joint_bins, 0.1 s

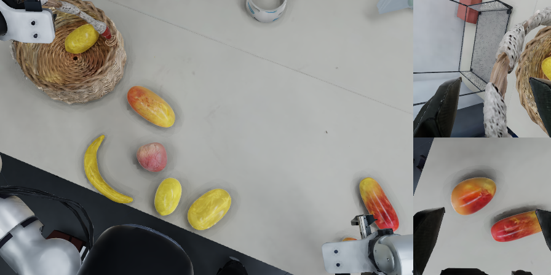R joints -83 -107 87 1 9 -30 66, 215 -302 101, 6 5 -100, 88 48 7, 81. L joints -91 84 -66 58 -26 -31 -57, 391 339 243, 80 -23 -55, -59 -17 -79, 60. Camera 113 -51 921, 22 9 -97, 37 -93 0

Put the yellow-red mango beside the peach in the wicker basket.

128 128 128 128 128 128 128 255 125 136 128 112 126 134 120 186
